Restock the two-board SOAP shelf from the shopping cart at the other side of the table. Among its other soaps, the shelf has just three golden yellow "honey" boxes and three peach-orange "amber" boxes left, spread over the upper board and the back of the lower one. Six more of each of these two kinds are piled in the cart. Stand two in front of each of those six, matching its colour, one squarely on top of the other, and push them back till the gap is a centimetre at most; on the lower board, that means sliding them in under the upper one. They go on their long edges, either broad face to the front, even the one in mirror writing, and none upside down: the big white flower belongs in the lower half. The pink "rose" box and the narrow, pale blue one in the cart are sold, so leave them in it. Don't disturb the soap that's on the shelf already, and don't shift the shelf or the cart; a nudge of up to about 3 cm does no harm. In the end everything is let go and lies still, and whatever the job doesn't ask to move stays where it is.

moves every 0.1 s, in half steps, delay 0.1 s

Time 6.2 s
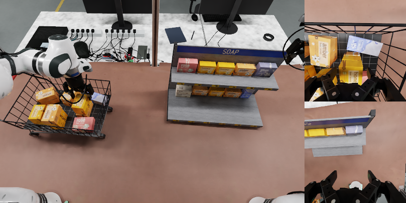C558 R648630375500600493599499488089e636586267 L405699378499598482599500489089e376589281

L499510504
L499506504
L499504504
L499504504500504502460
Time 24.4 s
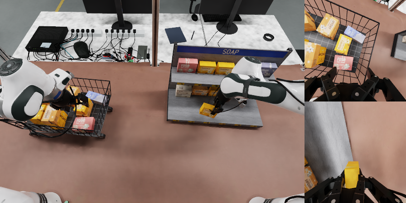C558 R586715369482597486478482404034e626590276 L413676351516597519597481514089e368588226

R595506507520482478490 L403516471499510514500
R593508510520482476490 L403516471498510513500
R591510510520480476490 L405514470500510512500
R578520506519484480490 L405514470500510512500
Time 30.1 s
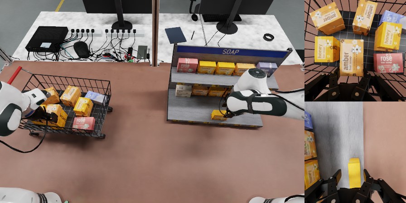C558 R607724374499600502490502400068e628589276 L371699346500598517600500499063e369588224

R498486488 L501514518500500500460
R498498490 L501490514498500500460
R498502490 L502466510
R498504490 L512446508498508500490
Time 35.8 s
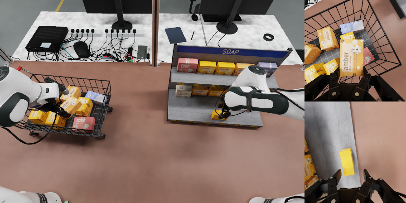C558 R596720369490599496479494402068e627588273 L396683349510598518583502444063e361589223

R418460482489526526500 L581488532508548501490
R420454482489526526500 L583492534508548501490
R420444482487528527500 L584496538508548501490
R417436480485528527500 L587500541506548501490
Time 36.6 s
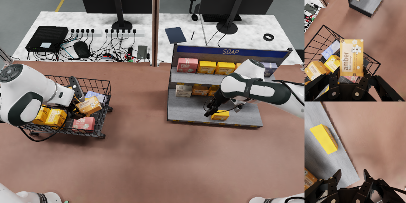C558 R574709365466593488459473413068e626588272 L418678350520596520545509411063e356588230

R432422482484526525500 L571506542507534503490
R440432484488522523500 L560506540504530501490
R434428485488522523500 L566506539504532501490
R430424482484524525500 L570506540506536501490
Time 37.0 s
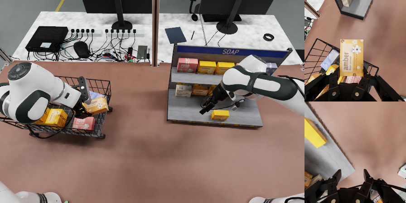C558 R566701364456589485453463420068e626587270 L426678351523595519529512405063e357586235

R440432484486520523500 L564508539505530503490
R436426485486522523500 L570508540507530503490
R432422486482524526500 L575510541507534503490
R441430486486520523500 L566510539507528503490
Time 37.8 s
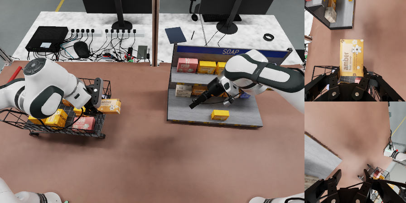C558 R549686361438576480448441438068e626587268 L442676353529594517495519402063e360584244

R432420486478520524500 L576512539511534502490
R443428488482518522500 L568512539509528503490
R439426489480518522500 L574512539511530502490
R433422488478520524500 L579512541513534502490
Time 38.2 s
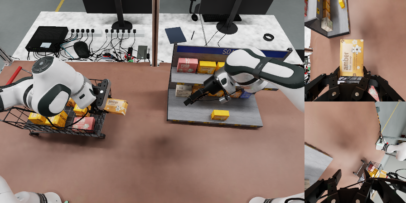C558 R541678359431569477448431449068e626587268 L450675354532593516479524405063e362584248

R443432490482518522500 L570514538511528502490
R441436490483518519500 L576514537513532502490
R437438489481518520500 L584514540514536501490
R430444486481518520500 L593514540516542501490
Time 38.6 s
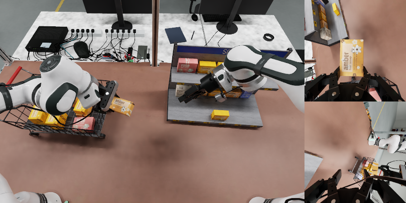C558 R533670358424561476451423460068e625587268 L458674355535592516463530412063e365583252

R426452485483516519500 L599514541519544503490
R433466488489514516500 L603516542519544503490
R440480493492512512500 L605516542521544502490
R453490500496510509500 L605516542521544502490
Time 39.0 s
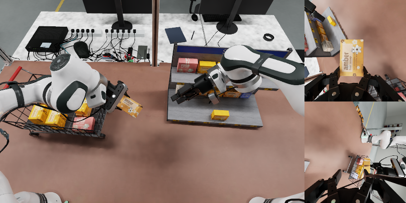C558 R523665354419554475454417469068e624587267 L469672357540590516444538426063e370583256

R462498505497510507500 L603518542521544502490
R475498511499508506500 L603518540519544503490
R482496513499508506500 L603518540518544501490
R486494515499508506500 L582520536514530501490
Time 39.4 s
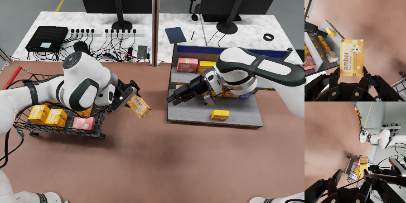C558 R519666352419553475454416470068e623587267 L481671359544589515429545446063e376584261

R486490515499508508500 L575522535513526502490
R486490515499508508500 L571524532513524502490
R488490514499508506500 L570522530511524502490
R488490514501508506500 L560524528509518503490
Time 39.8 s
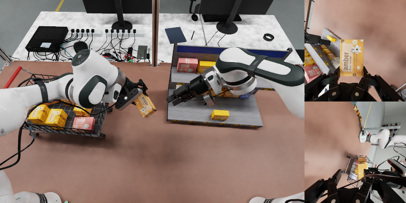C558 R519666352419553475455416471068e623587268 L488670360546587514421548461063e380585264

R488490514501508506500 L556526527507514503490
R488490514501508506500 L553528523504514501490
R488490514501508506500 L550528519504512501490
R488490514501508506500 L550528519504512501490
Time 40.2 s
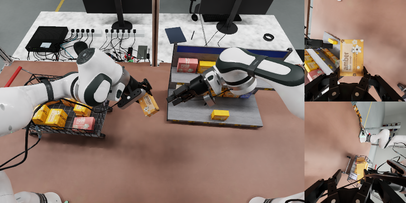C558 R519666353418552475455416471068e623587268 L493669362548587514419550470063e383585266

R492492510501506506500 L544528518503510504490
R495496505 L544528518502510502490
L546528518502510502490
L542530517500508502490
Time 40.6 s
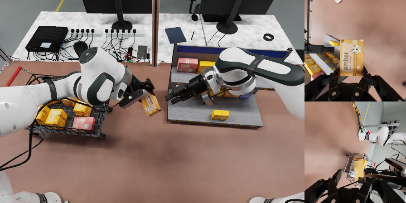C558 R517665354417551478455415472068e623587268 L496669362549586514417551476063e385586267

R502502502 L535532516
R502502502 L531532515
R502502502 L527532515
R504502501 L527532513
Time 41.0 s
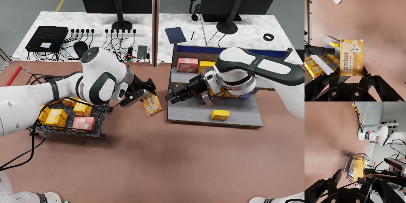C558 R517664354416550478456415473068e623587268 L497669363549586514417551478063e386586268

R504502499 L527532513
L527532513
L527532513
L527532513
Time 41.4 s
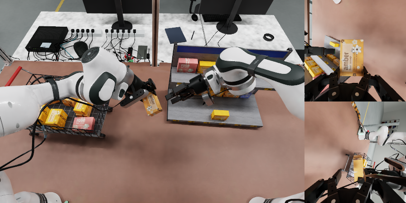C558 R518665355416550478456415473068e623587268 L497669363549586514417551479063e386586268

L523532512
L516528511
L506520509
L499512506
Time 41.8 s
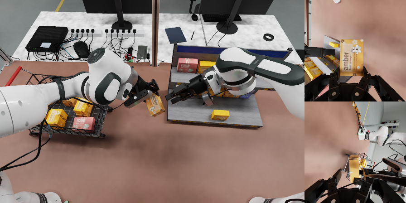C558 R518665354416550478456415472068e623587268 L501672364549586513416550479063e389587270

L494506503
L494504501
L494506501
L494506501
L492508501
L492508501
L492508501
L494508499
L494508499
L494508499
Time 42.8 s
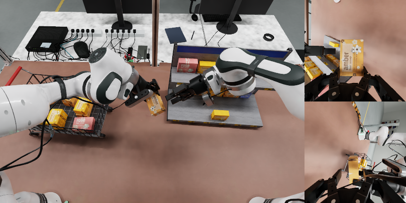C558 R518665354416550478456415472068e623587268 L501672365549586513416551479063e390588271

L494508499
R491506496 L494508499
R482512493 L496508499
R459528485498500498500 L496506499
R438544483 L497504496
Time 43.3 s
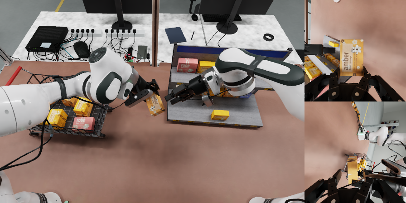C558 R517665353416550478456414472068e623587268 L501673365548587512416550478063e390588271

R434548483
R437548489
R447540497
R460530503
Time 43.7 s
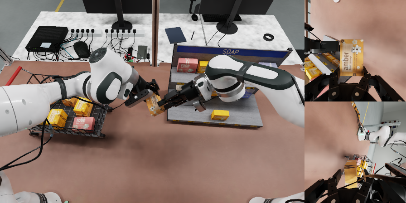C558 R509670349417550477456414473068e621588269 L501673365548587512416550478063e390588271

R467520508
R472514511502502500460
R474510513502502500460
R480506512502500500460
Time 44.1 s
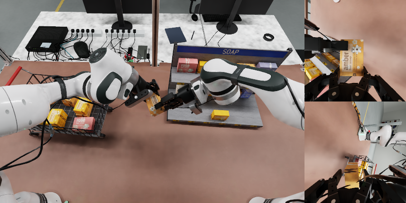C558 R506673348417551478455415473057e619588270 L501673365548587512416550478063e390588271

R484504513500500500460
R484500511500498502465
R486500511500498502466
R486500511500498502466
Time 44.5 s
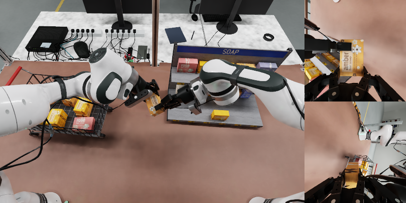C558 R506674349417551478455415473034e619589271 L501673365548587512416550478063e390588271

R486500511
R486500511 L497496496500500500527
R486500511 L497494496500500500527
R486500511 L497494496500500500527
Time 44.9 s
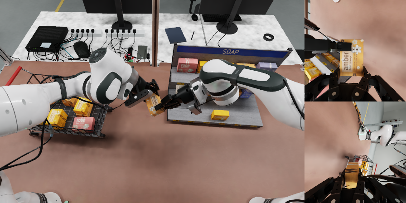C558 R505674349417551478455415473034e619589271 L500673365548587512416550478067e390588271

R488500510 L497494496500500500518
R491498508 L496494499500498500505
R496498503 L496494499
R509506503 L485474497
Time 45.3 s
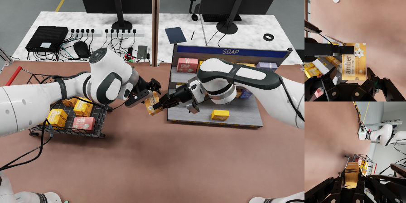C558 R503674350416550478456414473034e618590273 L501673364548587512416550478089e390588271

R518516501 L472454493
R538520505503498495490 L462444491
R555520510507494493490 L452440490498494502500
R571512511512490490490 L436460495494482503500
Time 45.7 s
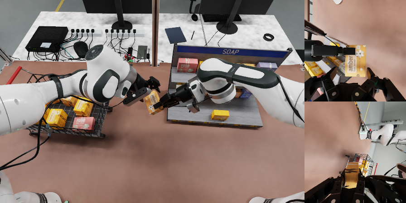C558 R505676352416550478456415472034e618590274 L499668364550586512417551478089e388587269

R586506513516486485490 L423480500492472503500
R592498512517486481490 L412504506489462504500
R596488511517484481490 L406516507487456504500
R595482509519484480490 L402520512487452504500
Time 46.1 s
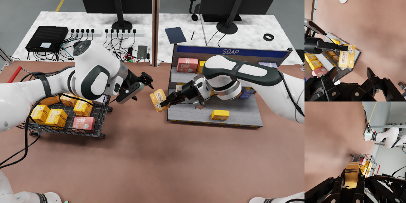C558 R514679357420556478454419464034e619590275 L491664364549586513421550465089e382585266

R597478509519484480490 L405520513486450502500
R597480509519484480490 L405518515488450502500
R597482507519484480490 L408516517488450502500
R597484507519484480490 L408516517490448502500
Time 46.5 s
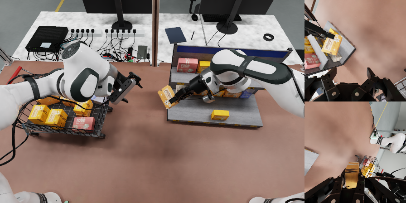C558 R525677362426563478451426453034e621589274 L478668365545588515431545443089e377584263

R597484507519486480490 L408514517490448502500
R599484508519486480490 L408514517490450502500
R599482508518486478490 L409514514490450502500
R599482507518484478490 L409514516490450502500
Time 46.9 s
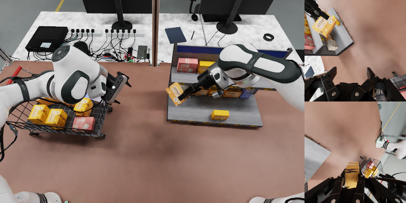C558 R536676366431570479450434444034e623589273 L466671367541589518448540425089e373583259

R599482507518484478490 L409514516490450502500
R597482507518486478490 L411514516490450500500
R599482508518486478490 L411512516490450500500
R599482508516486479490 L411512516490448500500
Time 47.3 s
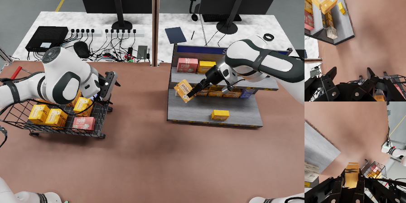C558 R547675370438577481450444434034e625588272 L454674369537591520468533411089e371583257

R599482508517484481490 L411512514490448502500
R599482508516484479490 L411512514490450502500
R599482508516484479490 L411512514492450499500
R599482508516484479490 L411512512492450499500
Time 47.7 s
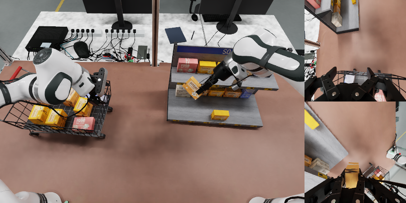C558 R559674375445582484452453426034e627588272 L443677371533592521492525404089e369583255

R599480508515484479490 L411512512494450499500
R599480507514484477490 L411510512496448499500
R599480508512484477490 L413510514496448499500
R597480509512482477490 L413510514498448498500
